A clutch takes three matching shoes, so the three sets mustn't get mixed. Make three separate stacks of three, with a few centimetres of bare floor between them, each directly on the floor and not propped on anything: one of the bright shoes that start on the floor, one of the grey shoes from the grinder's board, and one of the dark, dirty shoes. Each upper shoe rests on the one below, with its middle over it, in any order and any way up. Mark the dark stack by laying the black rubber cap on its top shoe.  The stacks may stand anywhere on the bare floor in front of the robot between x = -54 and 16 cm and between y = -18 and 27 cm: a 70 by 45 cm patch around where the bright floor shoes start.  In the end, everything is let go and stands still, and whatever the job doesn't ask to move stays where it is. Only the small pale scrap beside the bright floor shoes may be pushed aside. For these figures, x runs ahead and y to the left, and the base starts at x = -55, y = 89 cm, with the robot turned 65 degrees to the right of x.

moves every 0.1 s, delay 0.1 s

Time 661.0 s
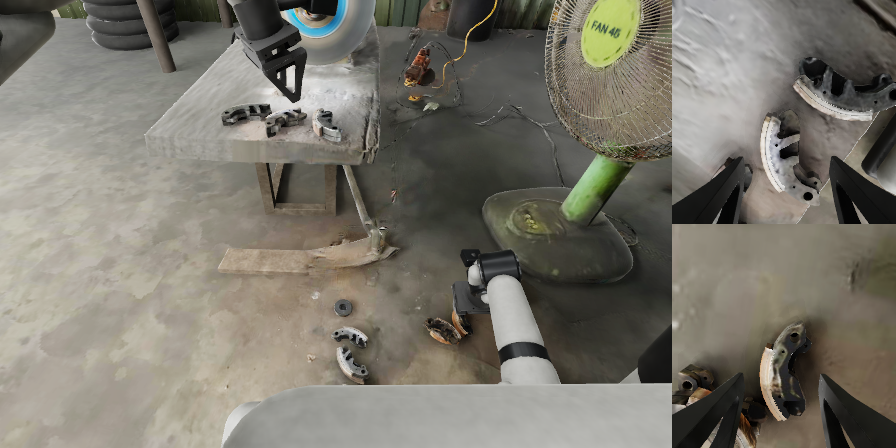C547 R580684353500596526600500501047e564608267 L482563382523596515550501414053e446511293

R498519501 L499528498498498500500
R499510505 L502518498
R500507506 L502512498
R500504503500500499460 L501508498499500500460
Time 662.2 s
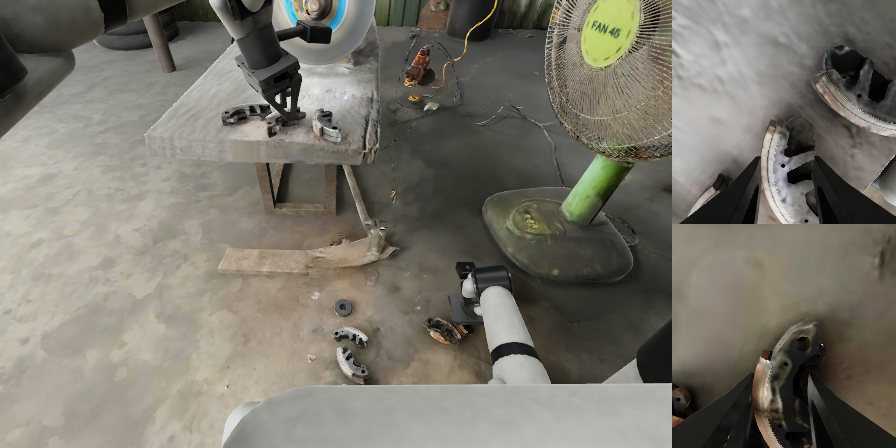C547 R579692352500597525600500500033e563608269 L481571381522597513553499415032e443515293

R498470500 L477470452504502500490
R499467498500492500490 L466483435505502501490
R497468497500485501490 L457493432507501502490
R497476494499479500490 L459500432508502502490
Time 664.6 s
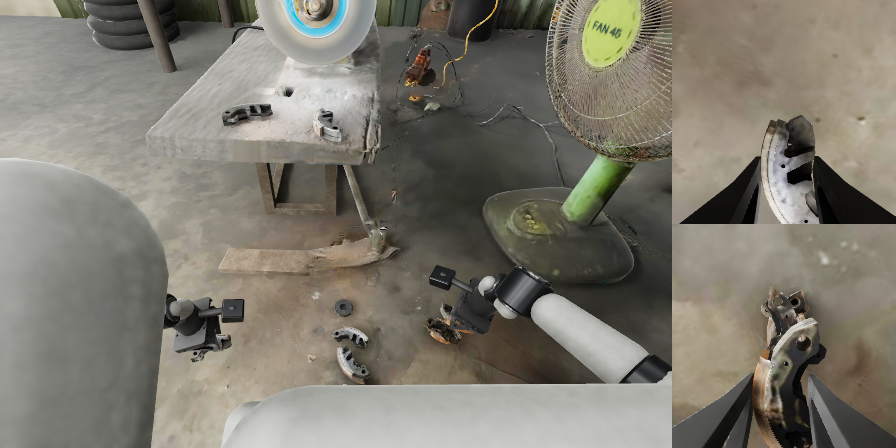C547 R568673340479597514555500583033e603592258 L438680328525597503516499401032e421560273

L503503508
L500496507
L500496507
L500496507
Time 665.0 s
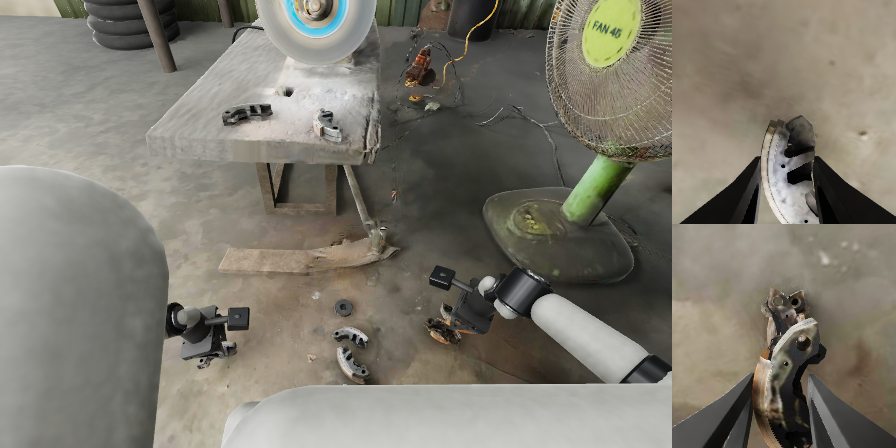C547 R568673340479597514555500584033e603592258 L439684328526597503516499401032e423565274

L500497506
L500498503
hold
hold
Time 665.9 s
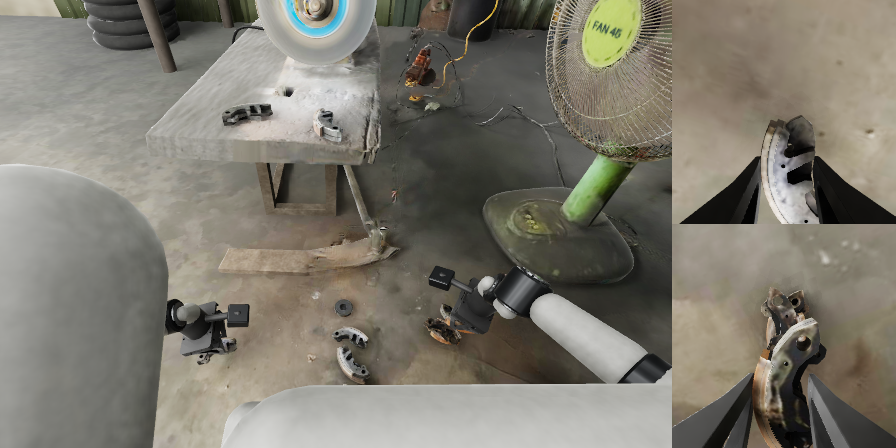C547 R568673340480597513555500584033e603592259 L439683330526597504514500401032e424565274

R488515510501499501490 L517515502500505499490
R493517505 L511518499
R496515502 L504518498
R499511503 L502515496
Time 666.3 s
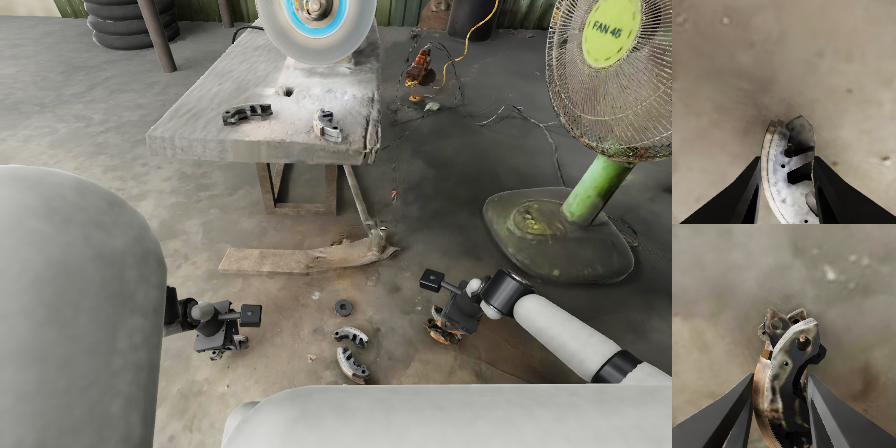C547 R565679342479597513553500585033e599594262 L444687332527596504508501400032e427568276

R499509502 L502512496
R499504502500501500516 L502508497499499500518
R499501502501501500516 L501504499499499500518
R499500502501501500515 L500502500500499500517
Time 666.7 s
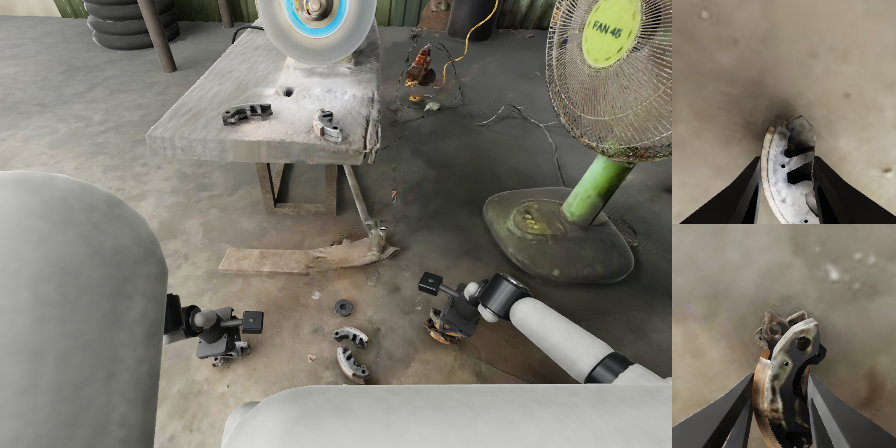C547 R565682342479597513553500585039e597595262 L445690331527596502509500400039e428571276

L500503499
R500502499 L500503498
L500503498
R499502499 L500503498
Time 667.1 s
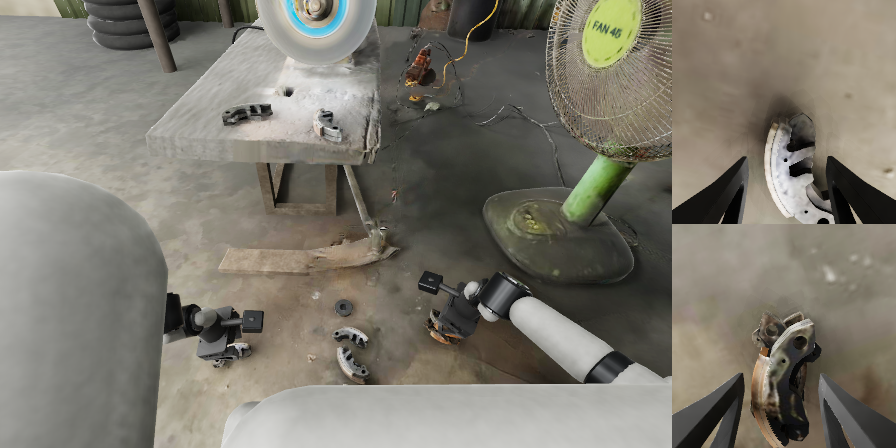C547 R565681343480597513554500584047e597595262 L445690331527596502509500400049e428571276

R499495500 L500489499
R500489500 L500475499
R488483503500501501500 L499451501501500501500
R479482505500502502500 L494435504503498502500
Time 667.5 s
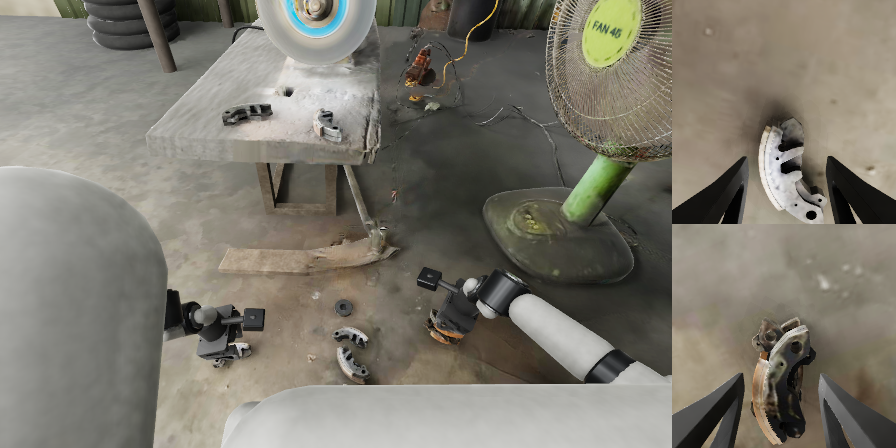C547 R564679344480597515555499584047e597595263 L447684330528596501509499400049e425565275

R462485510501504504500 L494425505505497502500
R452489514503505505500 L494424503506497503500
R447495514503507505519 L496427500506497503500
R449497514503508505519 L497430500506497503500
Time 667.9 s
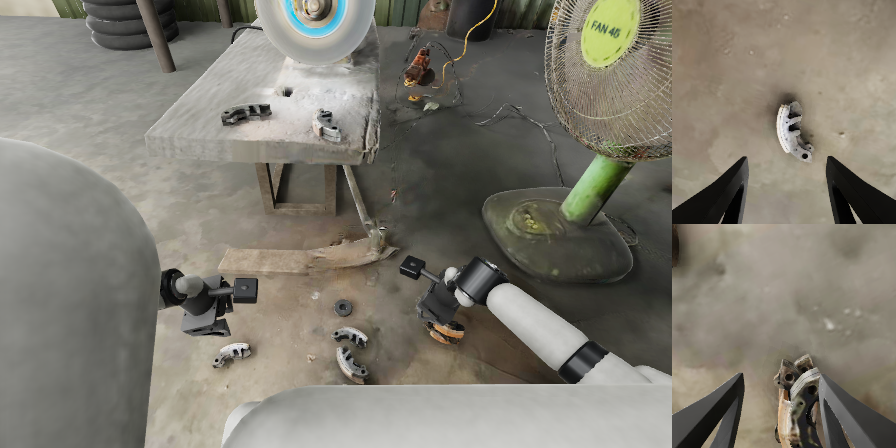C547 R550674347477596518560500580051e591598265 L447656331526596507511505401049e417543268

R452499515504509505511 L498429500507497503500
R451500514504508505500 L500426500508497503500
R451504511503508505500 L500427500508496502500
R451507510503509505500 L500429500507496502500
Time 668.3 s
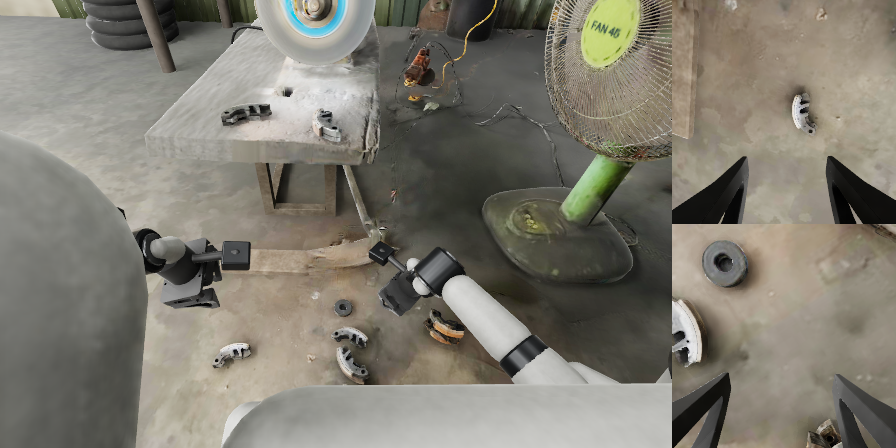C547 R532672355474593527569498572065e576603268 L449627331522596518514515402049e415524257

R450508510503509505500 L500429498506496502500
R450509511503508505500 L502427496505497501500
R461513511503506503500 L502428498505497501500
R468516509502505503500 L501430501504496500500
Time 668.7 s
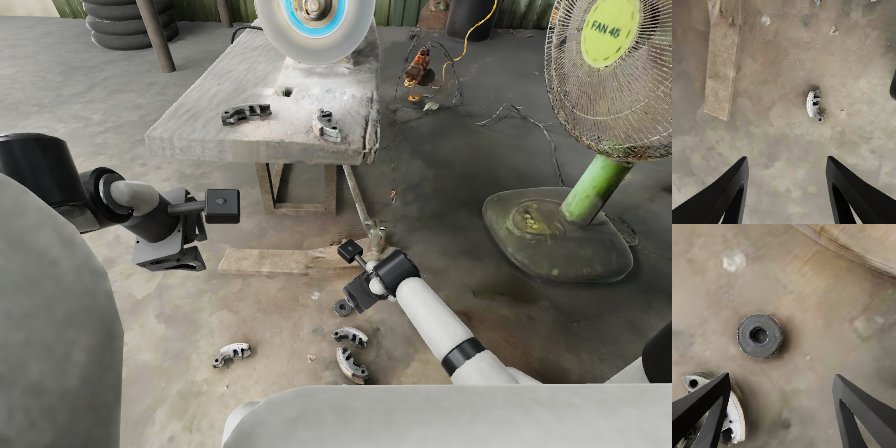C547 R513675359472590534576499565065e559606270 L450599330520595526518522404049e418510243

R482517504501504502500 L504428507502497499500
R493516500 L506427510501497499500
R499510499 L509433522498498498500
R502507499 L511442530495498497500
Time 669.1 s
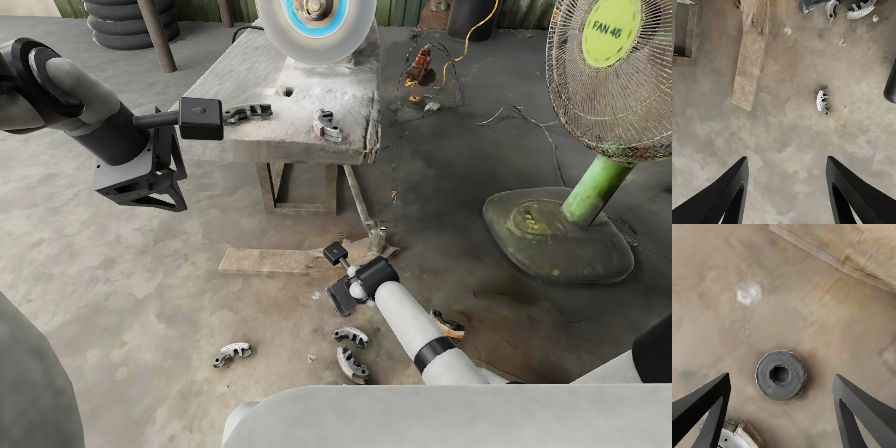C547 R506680361471588537579500562065e551606272 L452570334520594528522524406049e420504237

R501503500 L513465550492498496500
R502503500 L517485561489499496500
R503502500 L519503567488499496500
R503502499 L521513565488500496500
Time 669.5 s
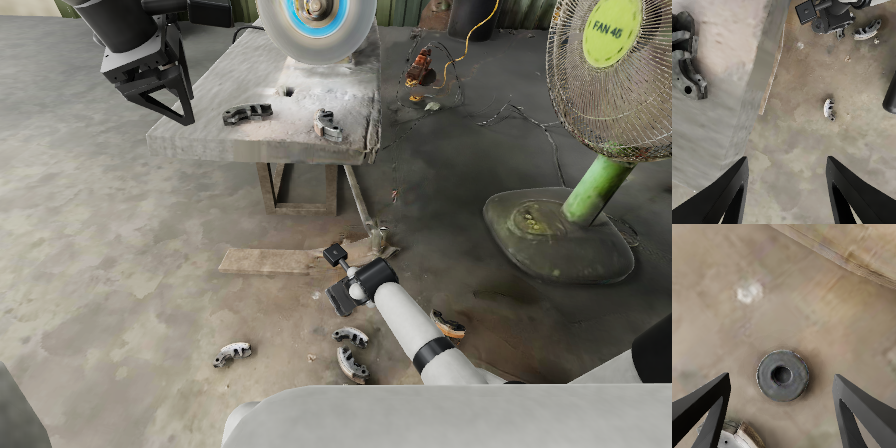C547 R506681361471588537579500562065e551606272 L454555355522595520527514405049e422507258

R502502499 L520515565490500498500e531530577
R501502499 L521512565493500498500
L520515547495501498500
L516520529497502499500
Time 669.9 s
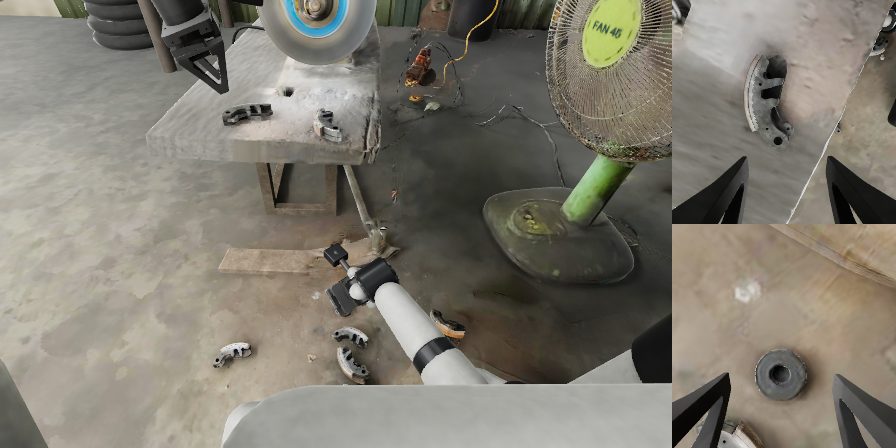C547 R506681361471588537579500561065e551606272 L458558381524596510531502405049e432516286

L509513512
L503505504e507497503
Le503495499
hold
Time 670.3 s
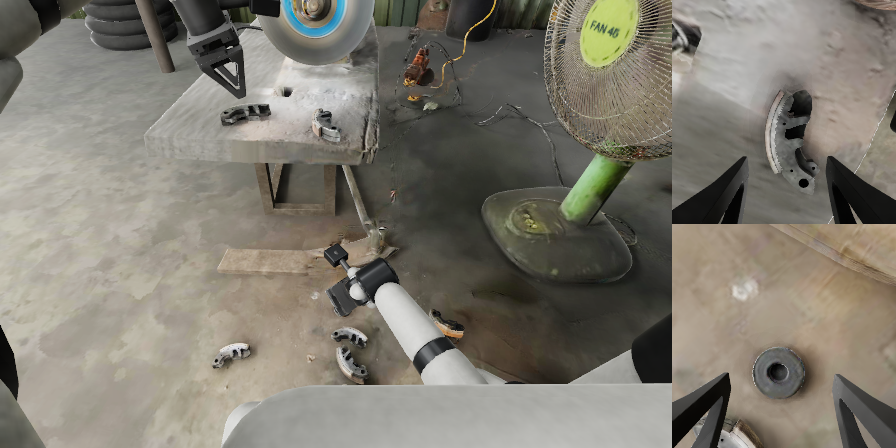C547 R506681361471588537579500561065e551606272 L461563386526596507529499404049e438519293

hold
hold
hold
R499513500 L500510500500495500500
R497525499 L500521500500490500500
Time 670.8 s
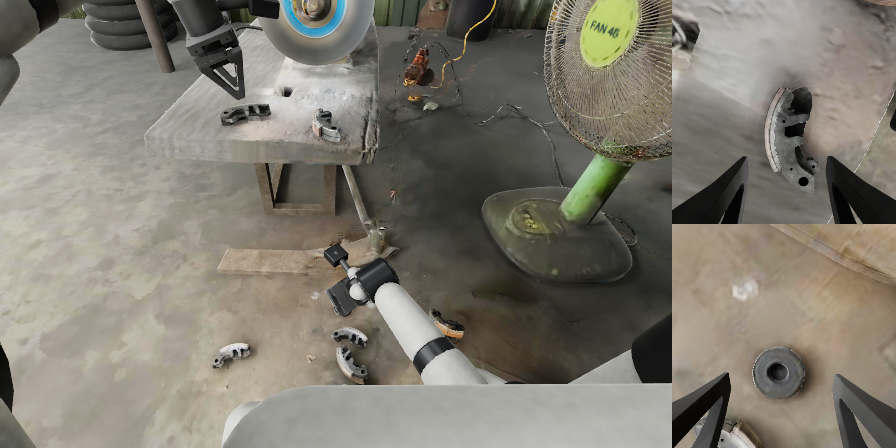C547 R506681361471588537579500561065e550606272 L461563386525596508530500405049e438518292

R498526498 L500525498499493500500
R497517501 L499527497
R496509505 L497521497
R497506506 L499515498e500500499
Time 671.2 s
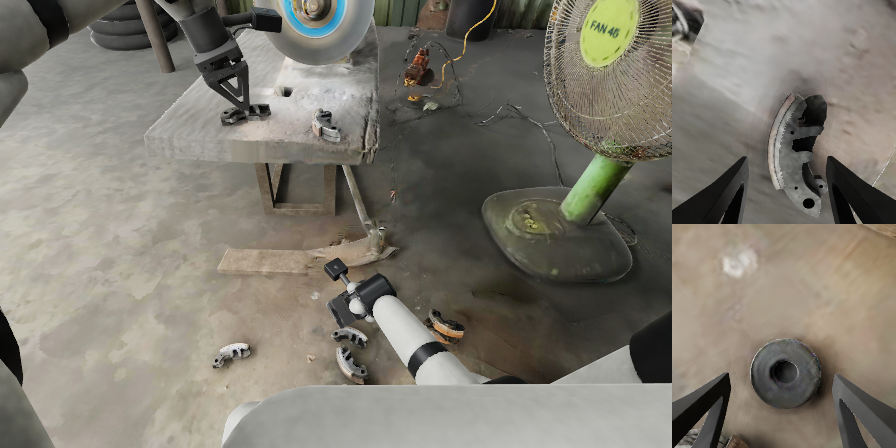C547 R506692358472589536579501561065e548605273 L461569386525596510537501407049e438520293

R498502505501500500460 L500510498499500500460e501498499
R499499504501500500460 L499506499499500500460
R499497504501500500460 L500500500501500500464
R499497503501500501460 L500500500500500500469
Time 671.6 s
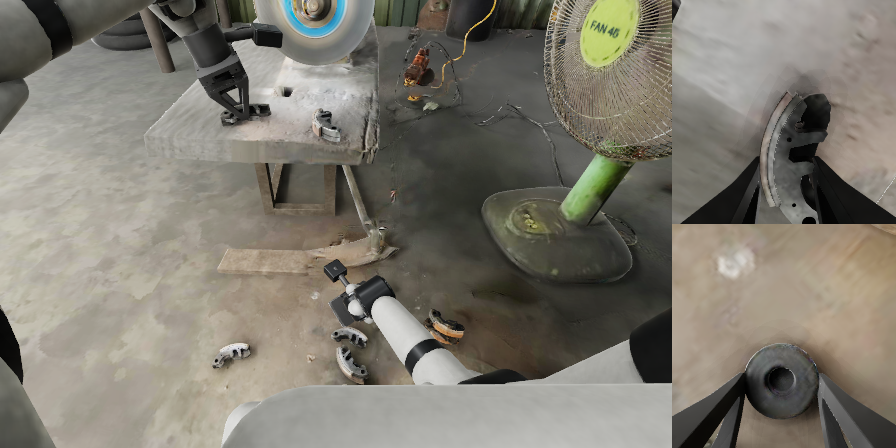C547 R506693359472589536579500561046e547604275 L461573386524597509537499407032e438521292

R499498503501500501460 L500500500500499500469
R498498503500500500460 L500501499500500500469
R498492502 L498494489
R499485502 L496487478
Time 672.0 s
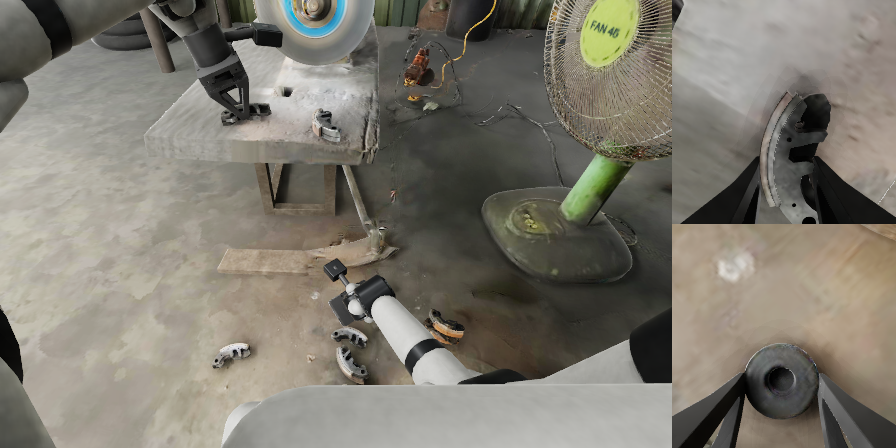C547 R506693359472589536580500561046e547604275 L461573385525596509536499407032e436520291

R499471501501498501490 L489487455504499501490
R500465497500496501490 L483491437508498502490
R510464492499494501490 L477496426509497502490
R518466488498492500490 L472498427510496503490
